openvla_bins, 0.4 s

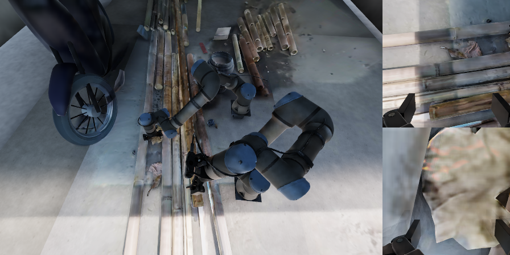R -296 96 1265, -1 50 86, 95 -25 15, 87. L -8 203 651, -48 40 78, 8 -87 49, 88. Camera 1191, 0 -51 -86

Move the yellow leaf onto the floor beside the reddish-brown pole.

128 132 134 128 128 128 254 128 128 128 128 128 128 255
